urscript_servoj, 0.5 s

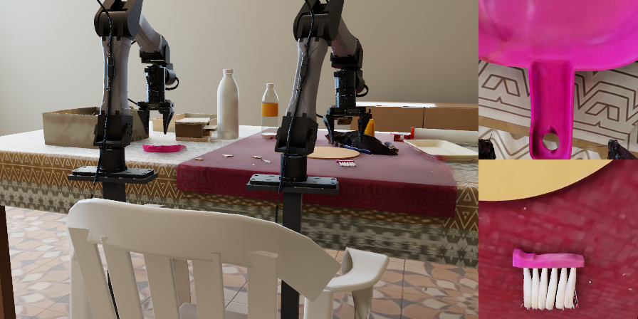R joints -20 110 84 -73 7 -30, 290 -355 67, -20 -6 -98, 18 -98 2, 77. L joints -1 98 72 -68 0 -8, 288 227 76, -7 1 -100, 12 -99 -1, 56. Camera -1063 -323 261, 96 20 -19, 21 -98 0
servoj([-0.3447, 1.9216, 1.4618, -1.2773, 0.1243, -0.5227]) # right
rq_move(47) # right
servoj([-0.0146, 1.7167, 1.2601, -1.1783, -0.0061, -0.1452]) # left
rq_move(104) # left

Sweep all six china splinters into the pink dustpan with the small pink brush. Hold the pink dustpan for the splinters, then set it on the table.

servoj([-0.3269, 2.0295, 1.5115, -1.3725, 0.1768, -0.4880]) # right
rq_move(60) # right
servoj([-0.0095, 1.7358, 1.2484, -1.1991, 0.0027, -0.1282]) # left
rq_move(106) # left
